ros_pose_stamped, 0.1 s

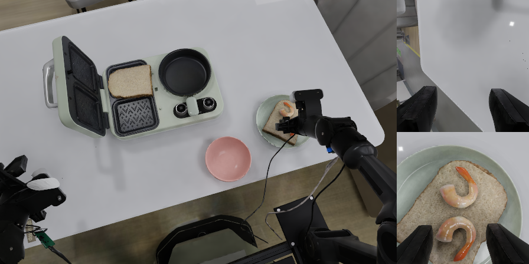R 324 -349 59, 42 -7 -90, -16 -99 0, 49. L 326 338 196, 77 11 -63, -63 -6 -77, 49. Camera 146 -15 763, 30 -7 -95, -25 -97 -1
right_pose: {position: {x: 0.3243, y: -0.3489, z: 0.0586}, orientation: {x: 0.973, y: -0.078, z: 0.217, w: 0.019}}
right_gripper: {position: 0.0490}
left_pose: {position: {x: 0.3261, y: 0.3376, z: 0.1956}, orientation: {x: -0.674, y: 0.602, z: -0.277, w: 0.327}}
left_gripper: {position: 0.0486}

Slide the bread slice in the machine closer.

right_pose: {position: {x: 0.3246, y: -0.3476, z: 0.0616}, orientation: {x: 0.972, y: -0.078, z: 0.221, w: 0.018}}
right_gripper: {position: 0.0501}
left_pose: {position: {x: 0.3261, y: 0.3374, z: 0.1957}, orientation: {x: -0.673, y: 0.603, z: -0.277, w: 0.327}}
left_gripper: {position: 0.0492}
